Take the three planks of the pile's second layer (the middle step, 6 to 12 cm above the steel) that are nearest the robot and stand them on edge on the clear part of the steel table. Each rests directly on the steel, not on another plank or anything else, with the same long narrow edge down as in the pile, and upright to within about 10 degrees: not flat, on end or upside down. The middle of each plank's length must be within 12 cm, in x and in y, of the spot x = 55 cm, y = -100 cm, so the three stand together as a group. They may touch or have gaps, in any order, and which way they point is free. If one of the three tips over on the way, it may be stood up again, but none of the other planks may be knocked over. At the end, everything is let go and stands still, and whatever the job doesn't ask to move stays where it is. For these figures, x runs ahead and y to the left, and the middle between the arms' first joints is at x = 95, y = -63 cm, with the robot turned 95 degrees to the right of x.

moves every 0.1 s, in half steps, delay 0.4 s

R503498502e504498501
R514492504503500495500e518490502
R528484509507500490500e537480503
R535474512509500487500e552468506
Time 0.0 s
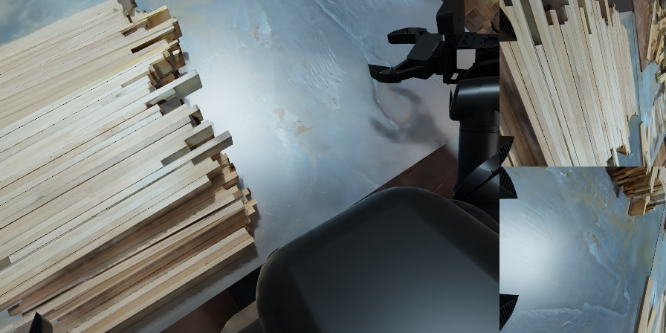C577 R572663361432559544555502584095e614651255 L406630222487557581599498517095e475622127

R539464517509498482500e565456510
R538456518512496479500e575442517
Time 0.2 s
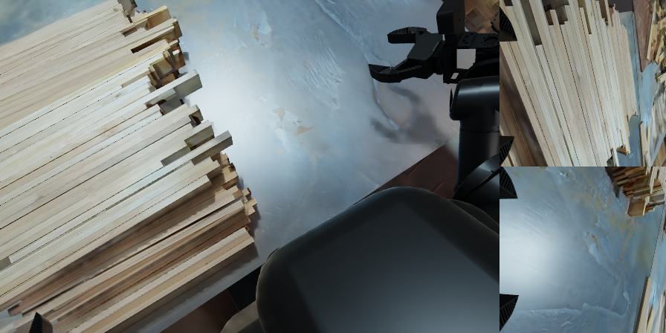C577 R572663361432559544555501584095e615650255 L406630222487557581599498517095e475622127

R530446520516492477500e580430520
R514440519515488474500e580416527
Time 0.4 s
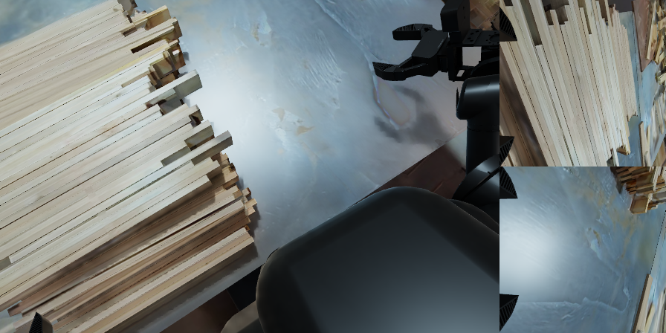C577 R575661362434560545555497584095e619648255 L406630222487557581599498517095e475622127

R493438517515486474500e577404540
R469440510515480474500e569392549
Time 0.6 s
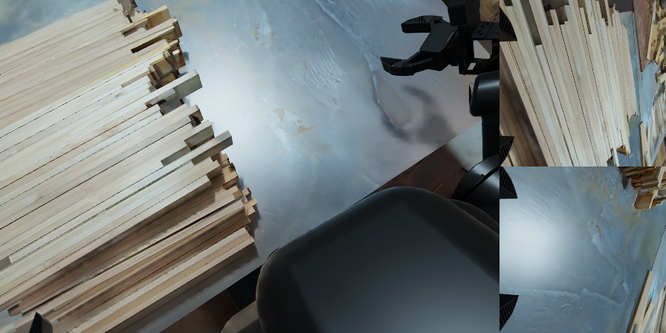C577 R578657364438562547554490584095e626643257 L406630222487557581599498517095e475622127

R444448501512476475500e556386560
R415456491510470478500e540382573
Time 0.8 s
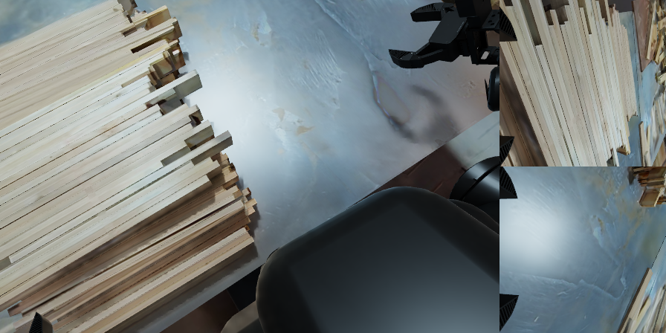C577 R581651367441565549550482585095e634635259 L406630222487557581599498517095e475622127

R391474472506466480500e522382582
R373492453502464479500e502388593
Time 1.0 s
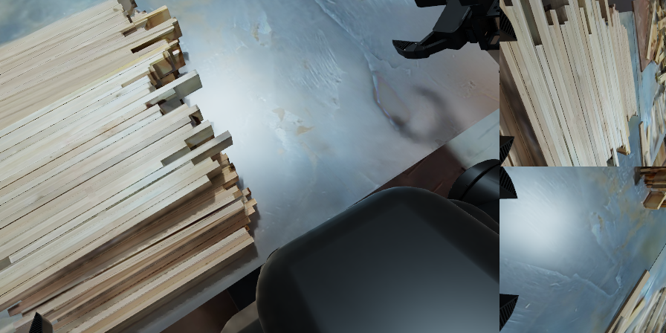C577 R579645368444567549543473586095e641625264 L406630222487557581599498517095e475622127

R359512430498462482500e481398600
R355528407493460486500e462412602
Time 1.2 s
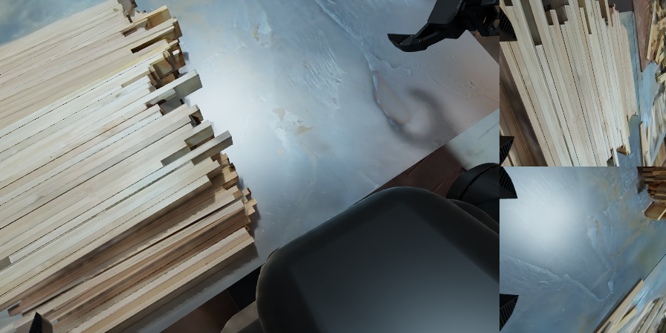C577 R572639369445569547533466588095e647613270 L406630222487557581599498517095e475622127

R356544384488458489500e445428603
R364550362485460490500e430446600
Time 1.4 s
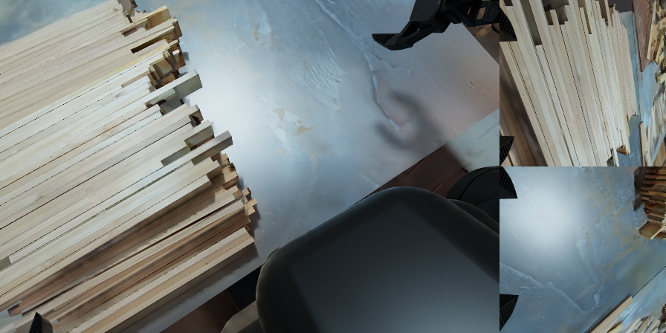C577 R560637365445572542520462591095e648602279 L406630222487557581599498517095e475622127

R379556344481462492500e419464595
R396556332480462494500e414482585
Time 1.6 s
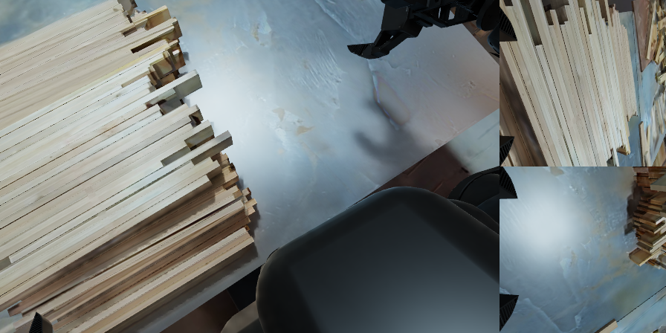C577 R545638358444576533505463593095e646592290 L406630222487557581599498517095e475622127

R417552326477466494500e411496575
R434544326476468493500e410508565
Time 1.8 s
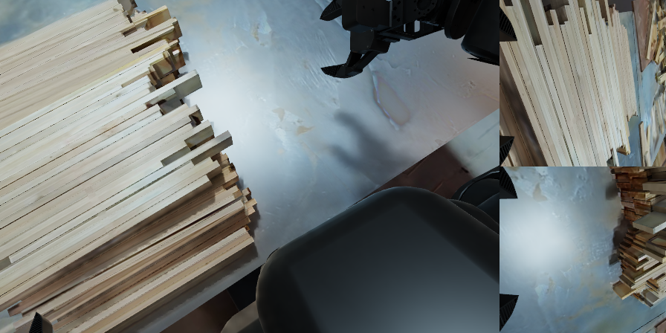C577 R530643345442579522491467594095e640585300 L406630222487557581599498517095e475622127

R451534337477472494500e415516554
R466524350479476495500e424522541
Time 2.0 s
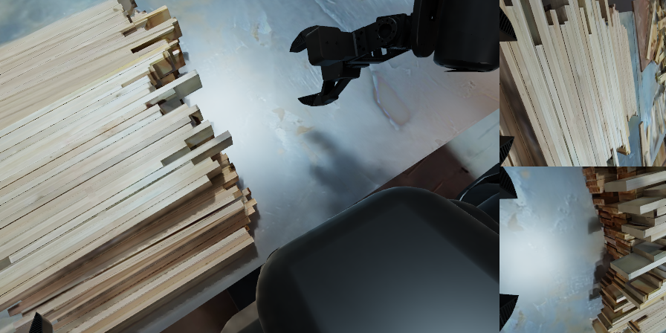C577 R518648329442581509477474594095e632582310 L406630222487557581599498517095e475622127

R479516370482480498500e437524530
R487510395484484499500e449522521
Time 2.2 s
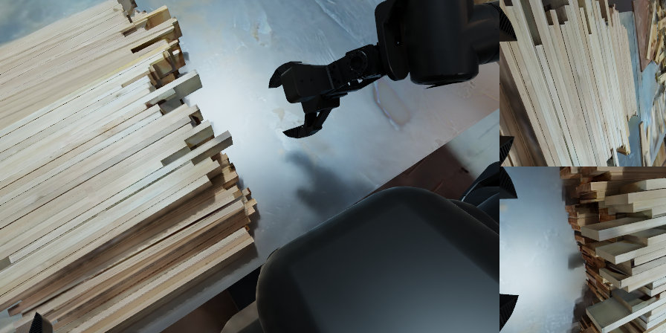C577 R510653311444582495466482592095e623581317 L406630222487557581599498517095e475622127

R493506421488488499500e462516513
R497502455494492498500e477510509
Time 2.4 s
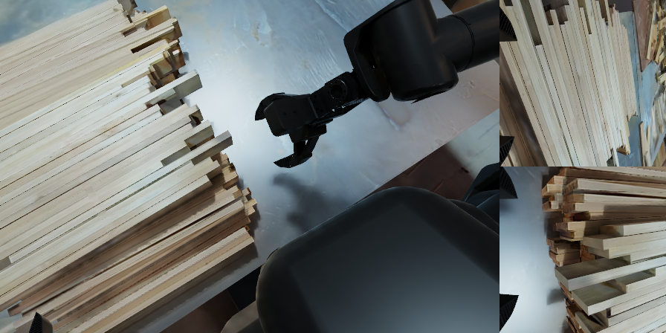C577 R505656295446583483457490590095e614583322 L406630222487557581599498517095e475622127

R499500480e491506503
R501498496
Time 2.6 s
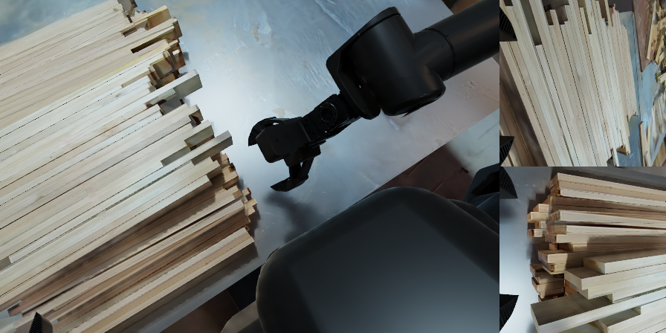C577 R503658283448582475452496587095e608585325 L406630222487557581599498517095e475622127

hold
hold
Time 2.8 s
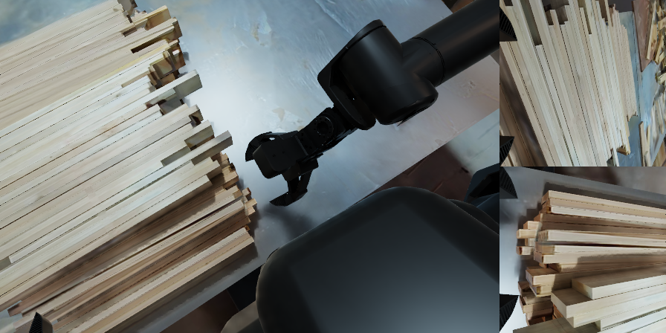C577 R503658276449581470448499586095e605587326 L406630222487557581599498517095e475622127

hold
R488510497508502488464
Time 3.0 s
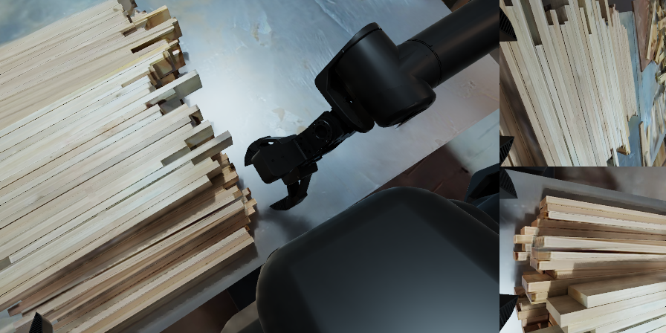C577 R503658275450581469447500585095e603587327 L406630222487557581599498517095e475622127

R476520493514502476464
R461520493518498473467
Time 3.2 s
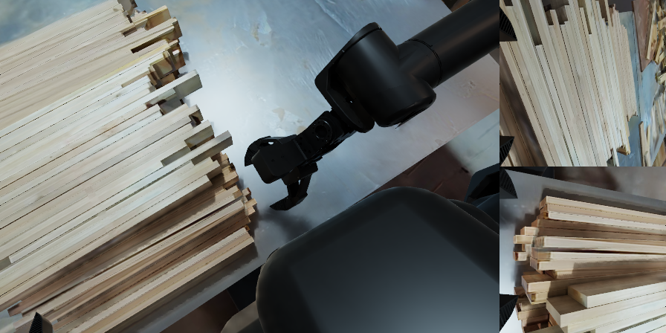C577 R503658275450581469447500585095e603587327 L406630222487557581599498517095e475622127

R461522498520500475477
R477514499512500486491
